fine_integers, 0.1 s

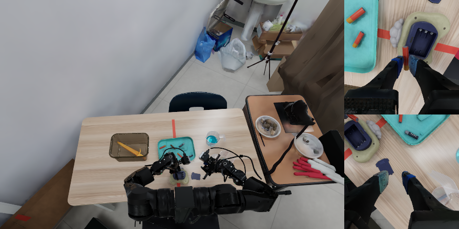R 234 -150 125, 33 41 -85, 78 -63 0, 21. L 232 10 81, 2 -15 -99, -97 -24 1, 9. Camera -109 45 1244, 53 -2 -85, -4 -100 0
23357,-15024,12545,-25409,-12060,-7222,2119,23178,1018,8083,23901,-18672,1663,925

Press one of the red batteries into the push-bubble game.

23369,-15045,12556,-25430,-12048,-7209,2164,22281,569,8183,22249,-20793,1478,0
